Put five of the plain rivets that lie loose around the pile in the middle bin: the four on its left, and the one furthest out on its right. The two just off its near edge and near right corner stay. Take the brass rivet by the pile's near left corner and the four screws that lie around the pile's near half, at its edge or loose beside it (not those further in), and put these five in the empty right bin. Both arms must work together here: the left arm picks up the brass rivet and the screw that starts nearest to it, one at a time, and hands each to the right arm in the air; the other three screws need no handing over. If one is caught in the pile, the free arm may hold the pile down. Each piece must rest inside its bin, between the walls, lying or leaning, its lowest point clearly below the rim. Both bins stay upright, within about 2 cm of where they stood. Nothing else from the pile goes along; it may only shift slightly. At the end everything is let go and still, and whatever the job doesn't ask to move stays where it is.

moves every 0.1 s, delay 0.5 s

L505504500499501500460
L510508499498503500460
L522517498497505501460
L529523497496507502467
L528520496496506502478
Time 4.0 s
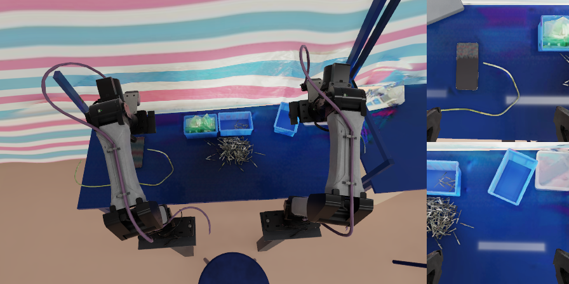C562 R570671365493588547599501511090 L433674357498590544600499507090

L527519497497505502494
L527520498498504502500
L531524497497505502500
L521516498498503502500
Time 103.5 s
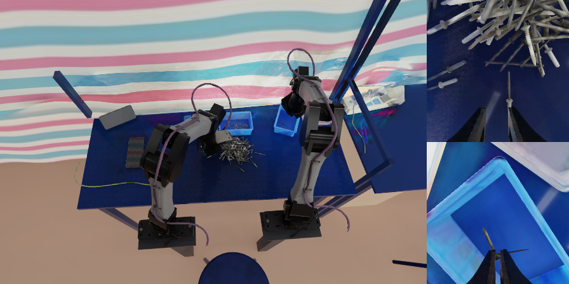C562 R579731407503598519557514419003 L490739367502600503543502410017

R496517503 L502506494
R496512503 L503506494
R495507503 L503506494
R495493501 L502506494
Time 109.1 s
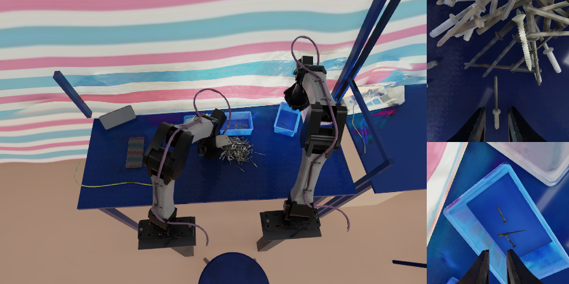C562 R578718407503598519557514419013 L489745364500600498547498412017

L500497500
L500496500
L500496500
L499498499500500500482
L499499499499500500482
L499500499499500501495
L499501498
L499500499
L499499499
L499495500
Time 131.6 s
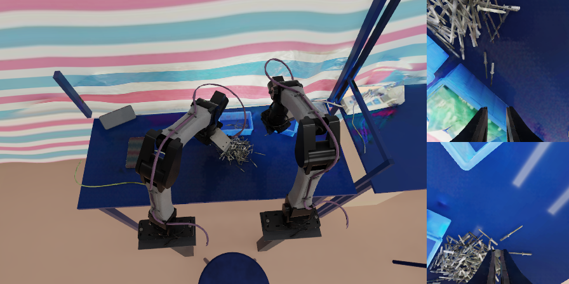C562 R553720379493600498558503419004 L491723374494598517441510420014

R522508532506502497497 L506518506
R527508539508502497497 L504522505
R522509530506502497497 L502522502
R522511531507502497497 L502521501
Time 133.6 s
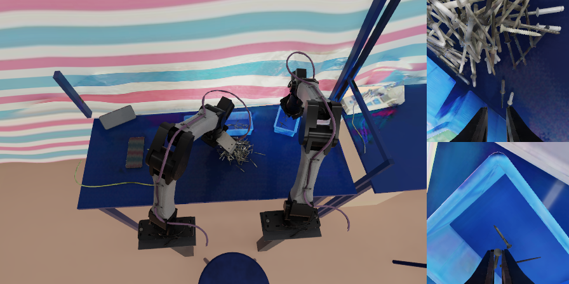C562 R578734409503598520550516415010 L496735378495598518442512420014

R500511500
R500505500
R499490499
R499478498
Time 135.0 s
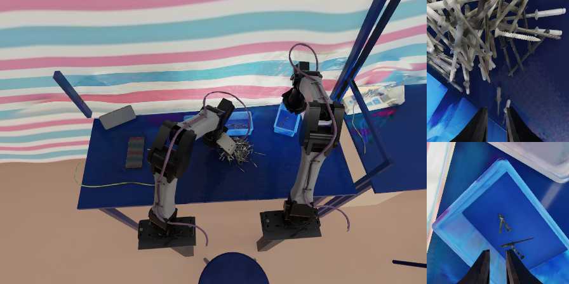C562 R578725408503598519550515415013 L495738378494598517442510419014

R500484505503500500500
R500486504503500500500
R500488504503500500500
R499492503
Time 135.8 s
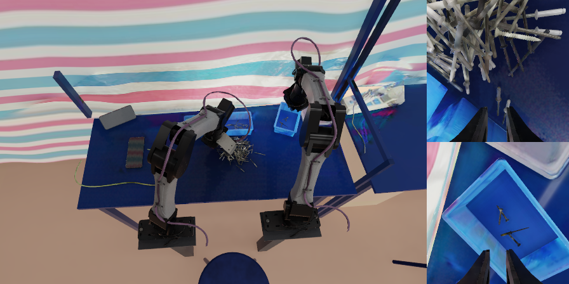C562 R578719407503598518550514414013 L495738378494598517442510419014

R500494506504500500500
R500494506504500500500
R500493506504500500500
R500493506504500500500
R500494506504500500500
R500494506504500500500
R500494506504500500500
R500494506504500500500
R500493506504500500500
R500494506504500500500
R500495505503500500500
R500497505
R500498505
R500498505
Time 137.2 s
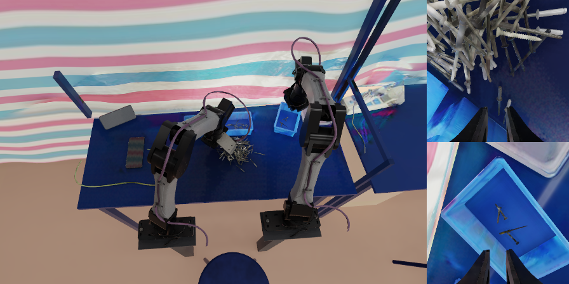C562 R578719407502598518550514414012 L496737378494598517442510419014

R500498505
R500498505
R500499504
R499499503
R499500501
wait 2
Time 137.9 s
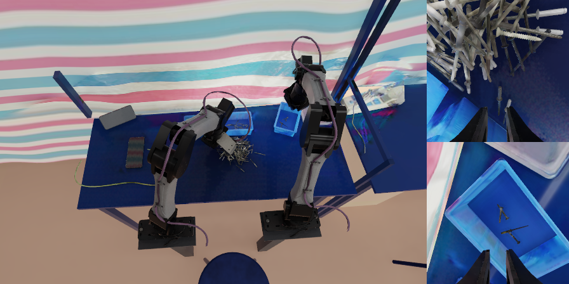C562 R578718407503598519550515415012 L496737378494598517442510419014

hold
L500502502499501501500
L500503505498503502500
L500505506497504503500
L499505502496505503500
L497506498497504502500
L495508496497503502500
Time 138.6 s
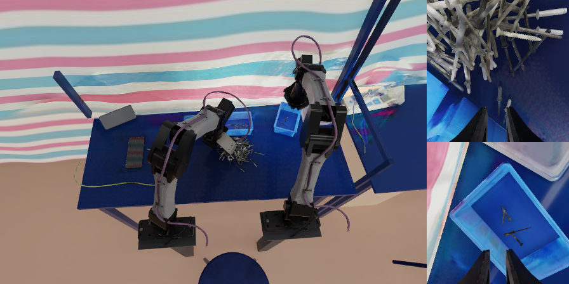C562 R578717408503598520550516415012 L496737378494598517442510419014

L495507496498502502500
L495510497498502502500
L495511497498502501500
L495511497
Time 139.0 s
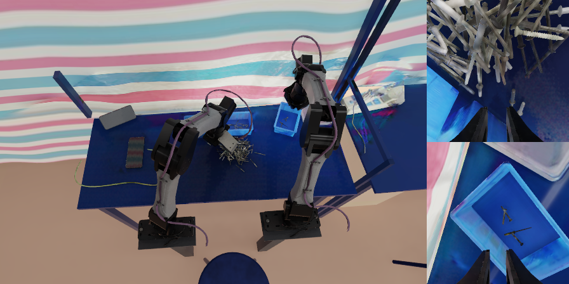C562 R578717408503598521550517415012 L497739381494598516441509420014

L495509497
L494508496
L493507495
L493507495498501502500
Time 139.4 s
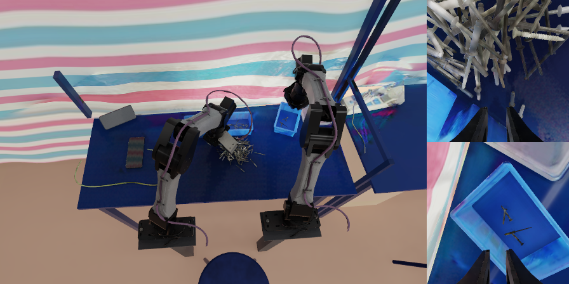C562 R578717408502598521550517415012 L497740381493599516440508421014

L493507495498501502500
L493507495498501502500
L494506495497501502500
L494507494497501501500
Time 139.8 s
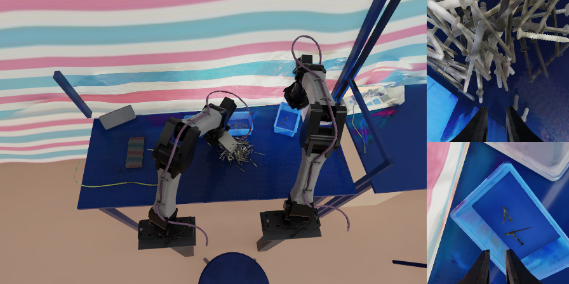C562 R578717408502598521550517415012 L497740382493598516439509421014

L494506495
L495504495
L495503496
L496503496
L496503496
L496503496
L496503496
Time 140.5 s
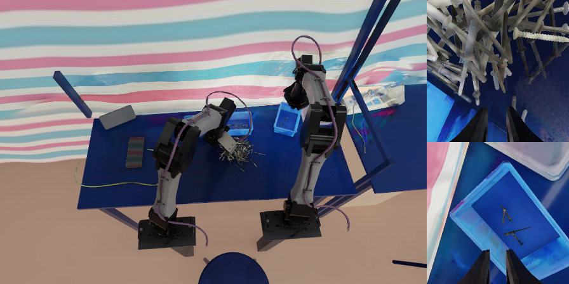C562 R578717408502598521550517415012 L497741381493599516439508421014

L496503496
L496503496
L497502497
L499501498
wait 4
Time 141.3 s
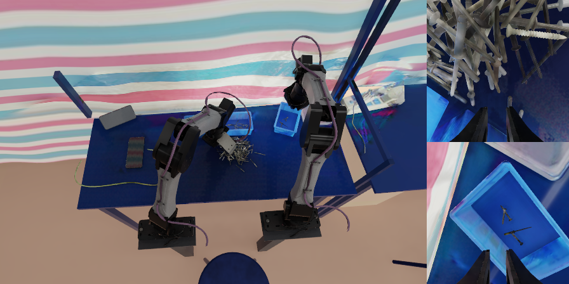C562 R578717408502598520550517415012 L496742381492599515439507421014

hold
hold
L499501497
L497502496499500501500
L497502496
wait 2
L500498501
L500498501
L500498502
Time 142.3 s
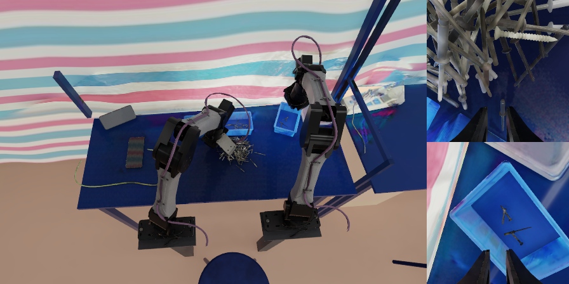C562 R578717408502598520550517415012 L495743380492599514438506421014

L500498501
L500498501
L500498501
L500498501
L500498502
L500498502
L500498501
L500498501
L500498501
L500498502
L500498502
L501498502
L501498502
L501498502
L500498502
L501498502
L501498502
L500498502
L501498502
L501498502
L500498502
L500500502
L500502502
L500504501499500500500
L499506500
L499509499498500501500
L498511498497500502500
L498513498497500502500
L498512498497500502500
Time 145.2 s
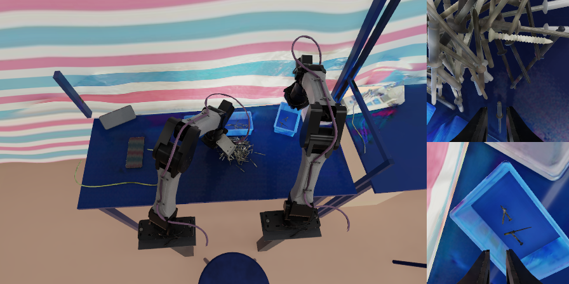C562 R578717408502598520550517415012 L495743379491599513438505421014

L500500500500500500500
hold
L500499500
L500499500
L500498499
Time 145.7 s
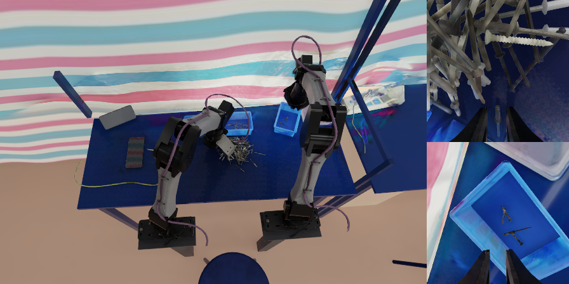C562 R578717408502598520550517415012 L495744379491599512438504421014

L500497499
L500497499
L500498499500500500485
L500500498499500501485
L499501498
L499502498
L500501498
L500500498
L500495499
L500491499500500500497
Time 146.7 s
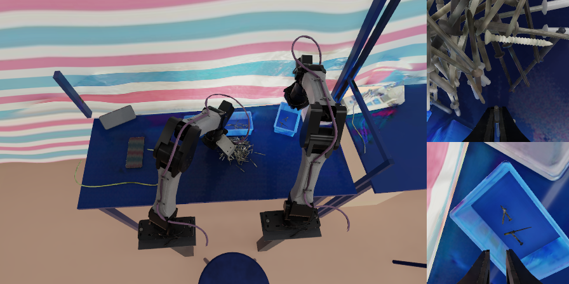C562 R578717408502598520550517415012 L495744379491599512438504421003

L500482499
L500473499
L498462495
L497453493
L498451494
L499453496
L500463498
L499471497
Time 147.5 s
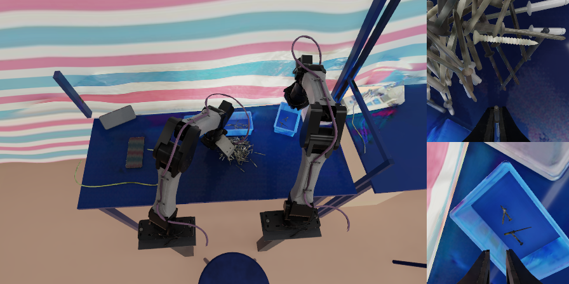C562 R578717408502598520550517415012 L494743378490599510438502421003

L499479496
L500484497
L501485499
L502486501
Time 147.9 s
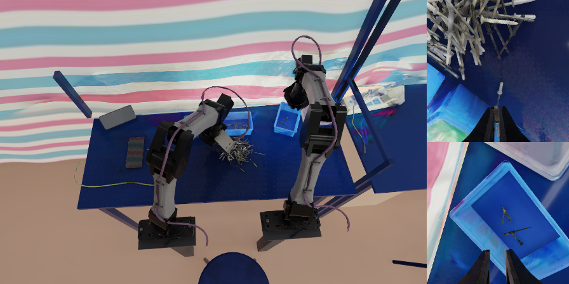C562 R578717408502598520550517415012 L493731377491599512438504421003

L502486502
L503486503503500498497
L503486503503500498497
L503486503503500498497
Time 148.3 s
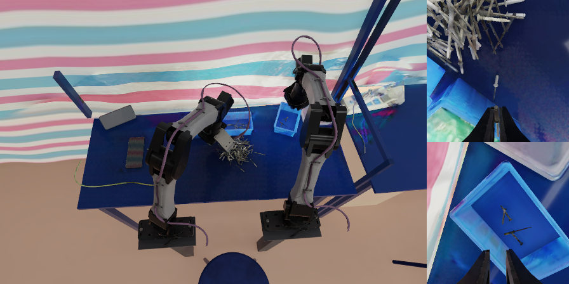C562 R578717408502598520550517415012 L493728376490599510438502421004

L503486503503500498497
L503486502503500498497
L503487502
L502491501
L501496500
L501498500
L501498500
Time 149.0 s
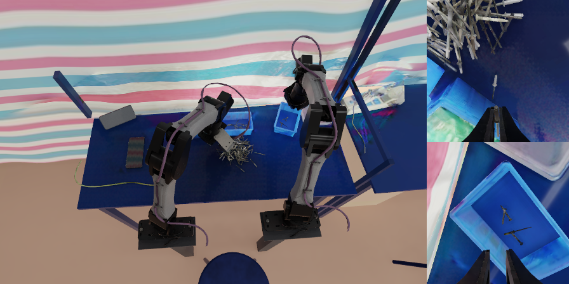C562 R578717408502598520550517415012 L493727376490599510438502421004

L501498500
L501498500
L501498500
L501498500
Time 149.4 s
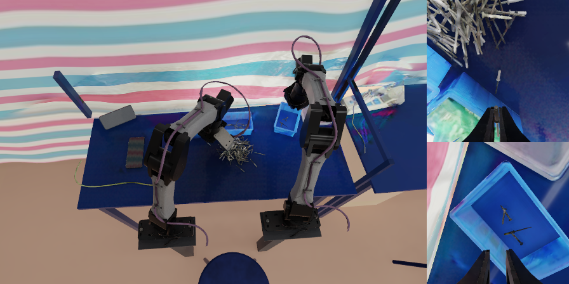C562 R578717408502598520550517415012 L493725376491599512438504421003

L501498500
L501498500
L501498500
L501498500
L501498500
L501498500
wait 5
R496500496500497500500 L504500503500499499497
R492501492500495500500 L507500506500498497497
R483501482500490501500 L515501514500495493497
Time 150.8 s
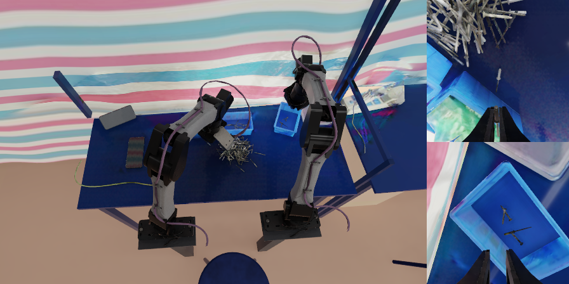C562 R578717408502598520550517415012 L493725376491599512438504422003

R475499477501485501500 L521504519498492490497
R474497482502486501500 L519509516497493491497
R471496483503484502500 L520515517495491491497
R471499482503483502500 L521516518495490490497
R470502477501482503500 L524514523496489488497
R467501476501481503500 L526514524496488487497
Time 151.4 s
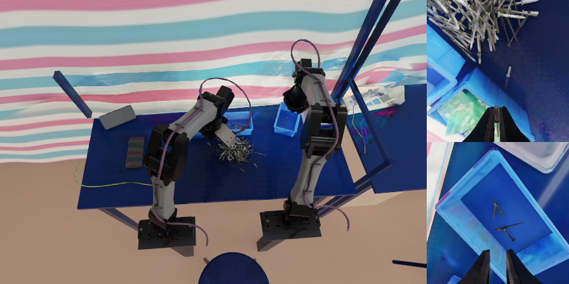C562 R576719403502598518553514416012 L496721379495599516440510421003

R466501476502480503500 L527514525496488486497
R467501475501481503500 L528514526497488486497
R467501474501480503500 L526517524497488485497
R467501475501480503500 L525519523497488485497
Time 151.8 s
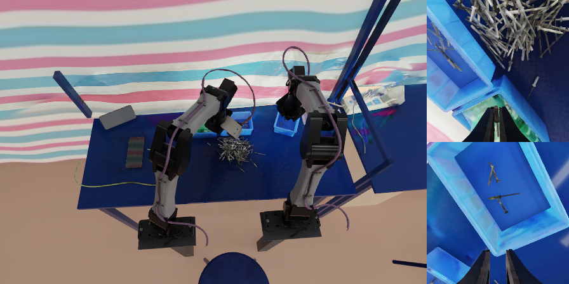C562 R568719394497598518565515425012 L503720385505599516446516417003

R468503475501481503500 L523520522497489485497
R467503474501481503500 L520528521497491489497
R466503473501481503500 L518536519498494493497
R467503473500481503500 L516541517498496496497
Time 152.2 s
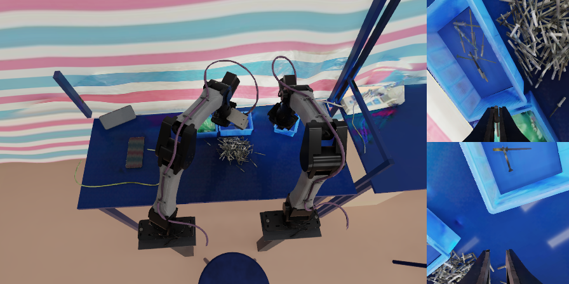C562 R558720384492598516577516438012 L510720392516598516457521412003

R467502473500481504500 L513541514499497497497
R467503472500481504500 L511537511499498497497
R468504472500482503500 L509533508
R468505471499480503500 L507533505
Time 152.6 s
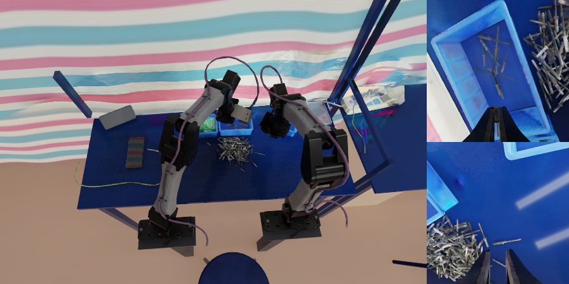C562 R549721375488598514587517454012 L516722397525595516467524409003

R468507472499479504500 L506537502
R472516474499479504500 L504535500497499500514
R476525476499480504500 L503531499497499500513
R483527486500485503500 L501520499497499500510
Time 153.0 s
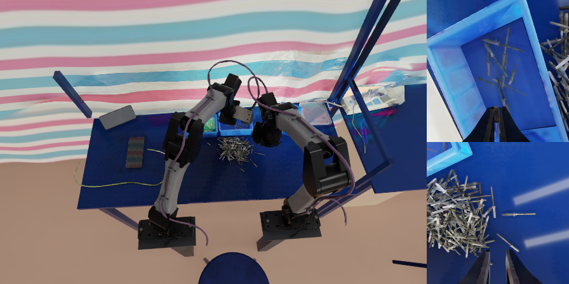C562 R539721365484598511594519472012 L518729401527595517470525408003

R487526495501489503500 L501512498
R490521503501493503500 L499498497
R492520505500496503500 L497483496
R494516503499497502500 L497479497
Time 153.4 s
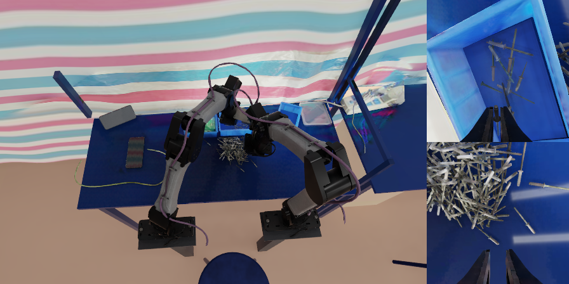C562 R530725355480598505598520491012 L519732402528594518471526408010

R495511502499497502500 L490474492499501501500
R496508501 L482470486499503503500
R497507499 L477468484500503504500
R497507498 L468479481501505506500
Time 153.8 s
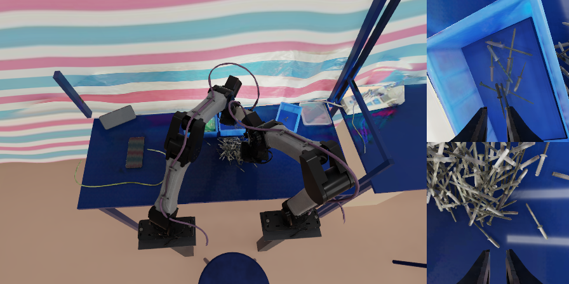C562 R528732352478598504598522501012 L519732402527595517471525408015

R498507497 L461494478500506510500
R498507497 L455508473499507513500
R498507497 L468512483499505510500
R498507497 L468511484500506510500
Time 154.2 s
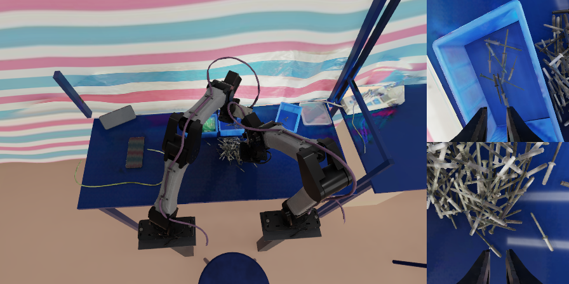C562 R527733353477597505597523502012 L517723399526595516469524408015

R498507497 L466508484502507510500
R499506497 L459508479502507511500
R499503498 L469505488502505509500
L470504490503506509500
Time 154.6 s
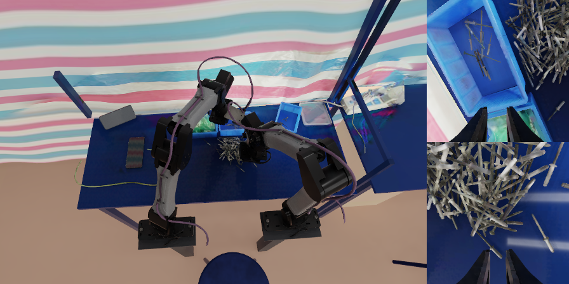C562 R527733353477597505597523503012 L507718391520597515463522410015

L467507487503507510500
L461510480501507511500
L468507487502506509500
L474506491502505508500
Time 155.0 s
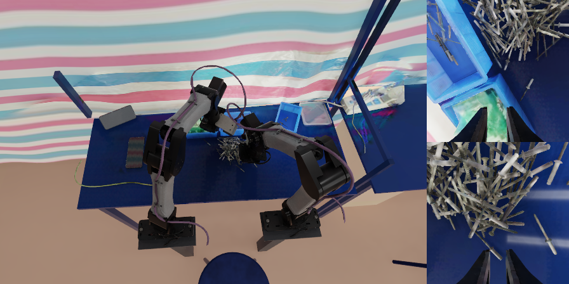C562 R527735353477597503597523503012 L497719384512598513456517412015

L477508491502505507500
L477509490501505507500
L478508492501504506500
L482507496501503506500
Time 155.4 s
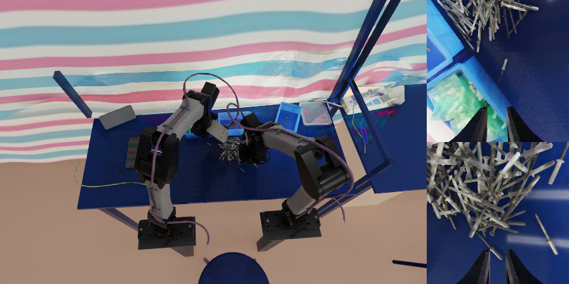C562 R526735353476597503597524503012 L488719378505599513450514415015

L485508496501503505500
L489508498501502504500
L489508497500502504500
L488507498501501503500
